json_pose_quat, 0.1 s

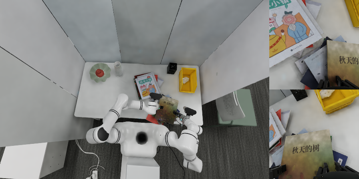R 220 -313 72, 47 14 -87, -25 -92 -29, 22. L 263 -162 70, 20 -30 -93, -21 -94 26, 18. Camera 16 49 1310, 30 1 -95, 6 -100 0
{"right": {"position": [0.220, -0.313, 0.072], "rotation": [0.111, -0.954, 0.159, -0.228], "gripper": 0.022}, "left": {"position": [0.263, -0.162, 0.070], "rotation": [0.143, 0.979, -0.092, 0.115], "gripper": 0.018}}

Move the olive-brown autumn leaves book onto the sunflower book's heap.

{"right": {"position": [0.222, -0.297, 0.064], "rotation": [0.134, -0.951, 0.160, -0.230], "gripper": 0.019}, "left": {"position": [0.253, -0.182, 0.067], "rotation": [0.169, 0.975, -0.096, 0.110], "gripper": 0.015}}
